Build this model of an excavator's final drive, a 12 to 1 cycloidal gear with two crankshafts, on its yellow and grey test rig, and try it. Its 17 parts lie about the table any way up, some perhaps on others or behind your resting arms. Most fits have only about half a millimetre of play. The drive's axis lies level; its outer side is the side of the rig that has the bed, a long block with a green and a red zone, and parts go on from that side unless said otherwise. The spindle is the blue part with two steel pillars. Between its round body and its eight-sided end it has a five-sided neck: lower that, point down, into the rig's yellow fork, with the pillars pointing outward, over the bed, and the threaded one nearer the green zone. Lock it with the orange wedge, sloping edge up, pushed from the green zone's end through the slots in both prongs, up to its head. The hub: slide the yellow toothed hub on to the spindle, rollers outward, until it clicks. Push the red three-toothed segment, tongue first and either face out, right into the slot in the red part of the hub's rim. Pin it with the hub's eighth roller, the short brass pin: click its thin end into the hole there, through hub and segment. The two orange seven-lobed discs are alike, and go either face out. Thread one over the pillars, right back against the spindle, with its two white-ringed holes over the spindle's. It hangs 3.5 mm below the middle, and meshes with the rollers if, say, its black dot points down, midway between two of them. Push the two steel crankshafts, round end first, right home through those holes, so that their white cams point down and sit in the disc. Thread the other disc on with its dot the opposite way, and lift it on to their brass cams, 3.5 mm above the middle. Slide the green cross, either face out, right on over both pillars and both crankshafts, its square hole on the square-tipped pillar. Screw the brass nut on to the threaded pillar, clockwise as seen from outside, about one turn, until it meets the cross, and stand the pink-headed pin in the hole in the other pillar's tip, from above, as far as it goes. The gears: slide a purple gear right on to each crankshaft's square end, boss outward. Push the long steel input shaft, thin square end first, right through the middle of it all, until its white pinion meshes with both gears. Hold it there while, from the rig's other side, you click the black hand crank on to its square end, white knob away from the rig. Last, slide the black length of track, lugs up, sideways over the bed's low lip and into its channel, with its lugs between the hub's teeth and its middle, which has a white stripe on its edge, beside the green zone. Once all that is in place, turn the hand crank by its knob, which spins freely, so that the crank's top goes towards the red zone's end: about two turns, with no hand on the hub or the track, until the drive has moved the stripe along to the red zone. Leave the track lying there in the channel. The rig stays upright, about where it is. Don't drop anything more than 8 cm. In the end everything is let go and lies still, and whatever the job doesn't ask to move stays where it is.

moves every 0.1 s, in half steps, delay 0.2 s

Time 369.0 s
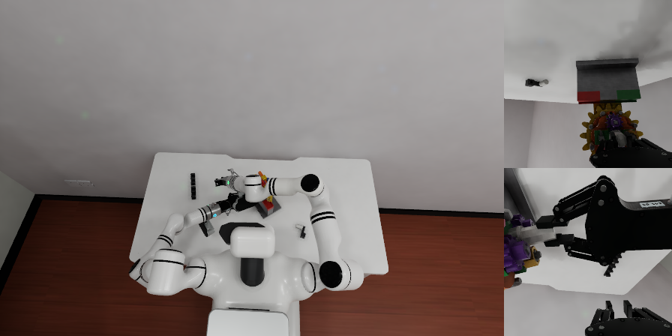C560 R458790399455576546414477454034e543704348 L487804385580533550447499585018e403759296

R551480490497494490508
R548480489495494491500
R558478477495490487500
R567472477495490487500
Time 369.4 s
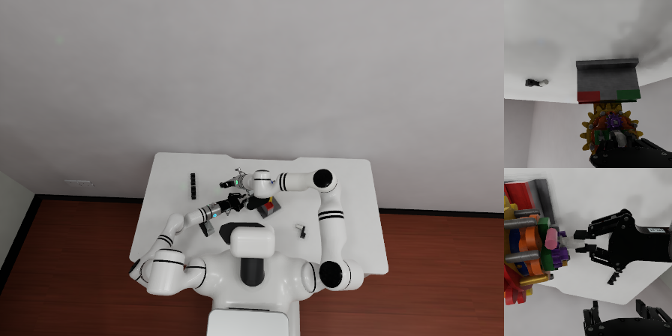C560 R468786394458581540417483447059e551697348 L487804385580533550447499585018e403759296

R546480485495492491500
R546480485495494491500
R557478475496490488500
R569474476495490487500
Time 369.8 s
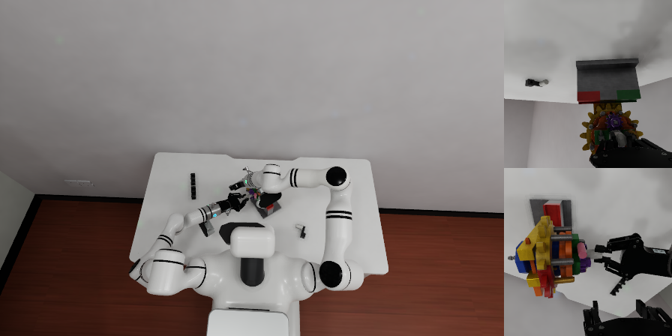C560 R479782390462586535420489441059e558691347 L487804385580533550447499585018e403759296

R549482486495494491500
R548490484495494491500
R559494474494488488500
R565492474495488485500
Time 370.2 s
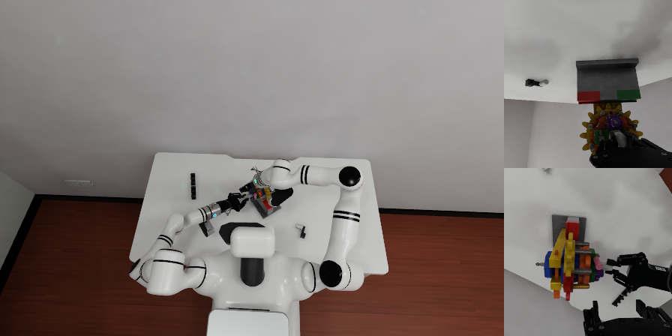C560 R490778385467590529424493435059e565687344 L487804385580533550447499585018e403759296

R565502474494490488500
R567514473494488488500e539510489
R560518476495490489500e534512492
R554528479495490489500
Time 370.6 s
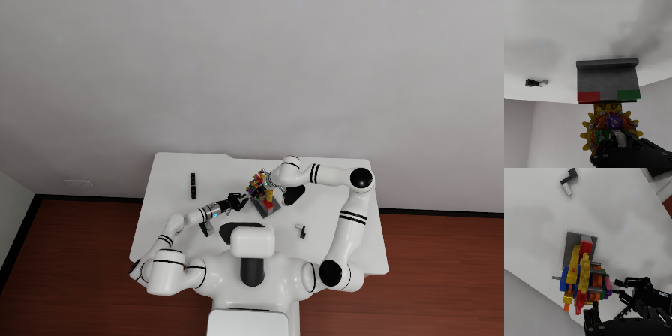C560 R503779379473594523431498428059e572686342 L487804385580533550447499585018e403759296

R556538478493488490500
R557542475493490490500
R551546476494492492500
R545552479494490492500
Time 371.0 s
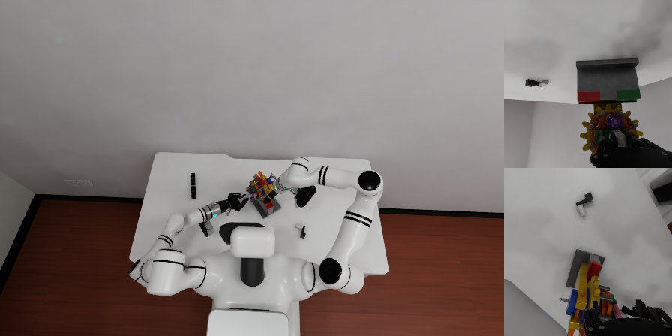C560 R514786375478596516437499422059e577689341 L487804385580533550447499585018e403759296

R546556481494490492500
R531538486495494496500
R529538487495494496500
R537548485495492494500
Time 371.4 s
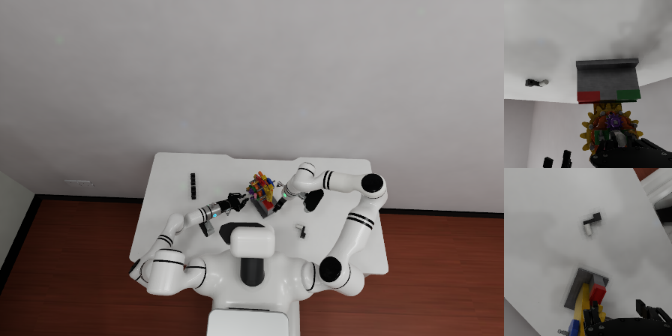C560 R522795371482598511442499418059e581694340 L487804385580533550447499585018e403759296

R545558479494492492500
R529540487495494496500
R529538487495492496500
R537548484495490496500
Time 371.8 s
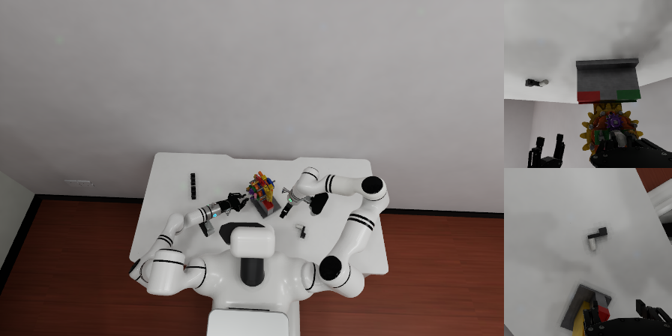C560 R529805368486599507448498415059e583698340 L487804385580533550447499585018e403759296

R545558477494492492500
R530540485495494496500
R529538485495492496500e511532495
R539548484495492494500
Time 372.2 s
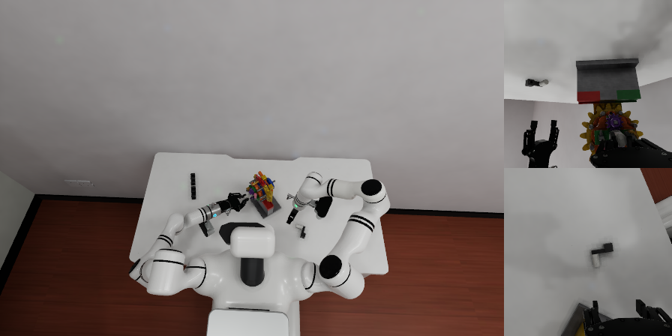C560 R536813365489599503453498412059e584703340 L487804385580533550447499585018e403759296

R545556477494492492500
R530540485495494496500
R523532488496494497500
R524532490498496496500
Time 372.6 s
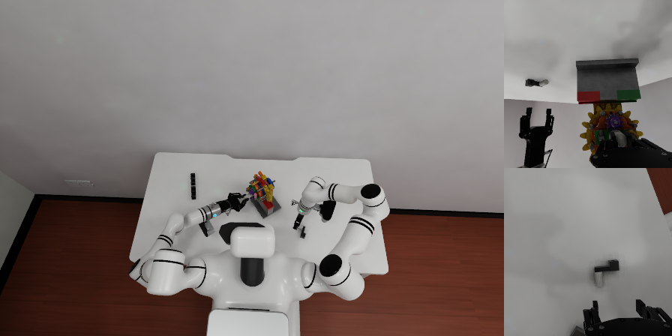C560 R544823361494600499459496409059e586710339 L487804385580533550447499585018e403759296

R523530488497496495500
R516522492496496497500
R512518494497496499500
R512516492
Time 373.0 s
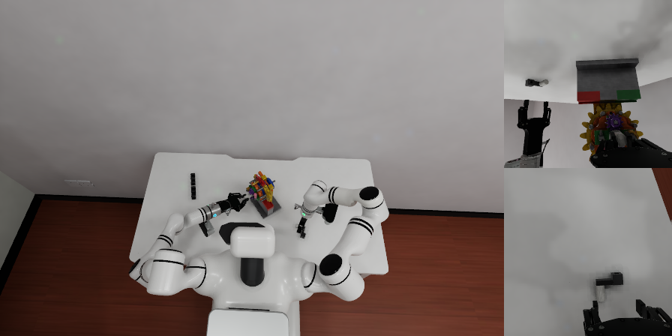C560 R548828360496600497462496407059e586713338 L487804385580533550447499585018e403759296

R511514495499498498500
R512512496
R509512495499498498500
R509512495
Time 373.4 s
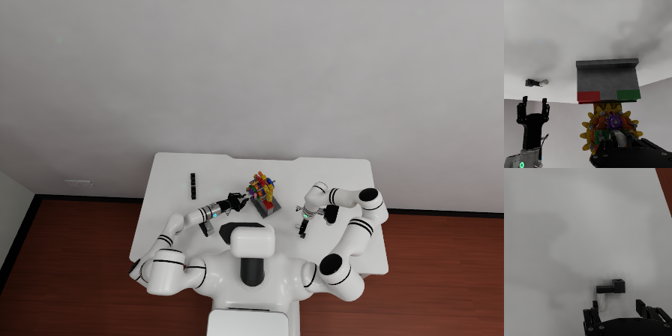C560 R550831359497600496464495407059e586715338 L487804385580533550447499585018e403759296

R507508496
R506504499
hold
hold
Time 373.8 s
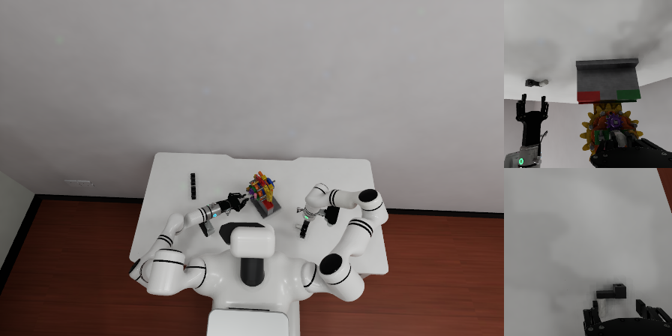C560 R551833358497600495464495407059e586716338 L487804385580533550447499585018e403759296

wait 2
R500518500499498498500
R500532500
R495526496
R497520495
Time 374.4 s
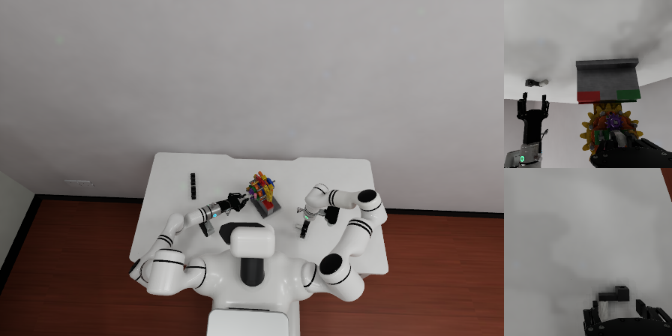C560 R552836358498600495465495407059e585718338 L487804385580533550447499585018e403759296

R499522498
R498522496
R498514496
R499512498
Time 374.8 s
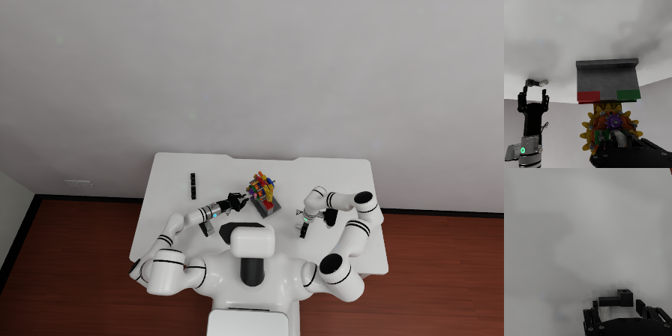C560 R551840358498600495465495407059e584721338 L487804385580533550447499585018e403759296

R500514500
R499510498
R498510496
R499514498
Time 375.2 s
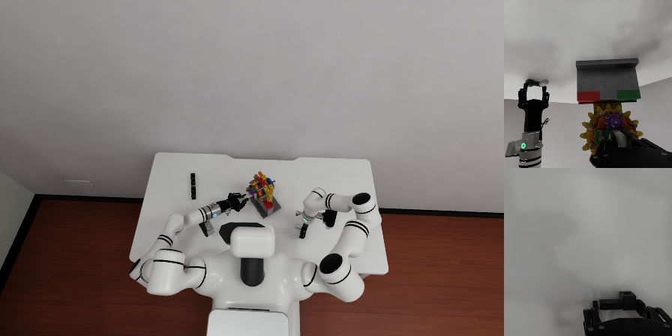C560 R551842358498600495465495407059e583723338 L487804385580533550447499585018e403759296

R499510498
R499504498500500500493
R500502500500500500493
R499500498500500500495
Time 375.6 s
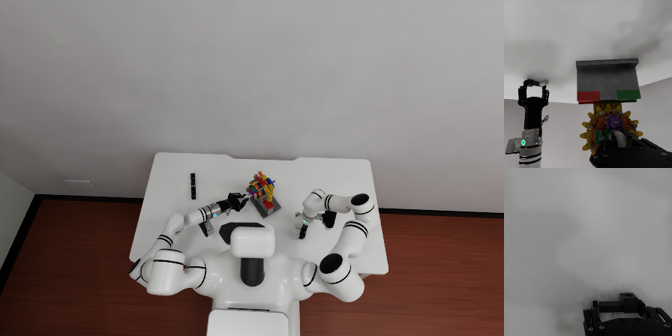C560 R551844358498600495465495407058e583724338 L487804385580533550447499585018e403759296

hold
hold
hold
R500500500500500500460
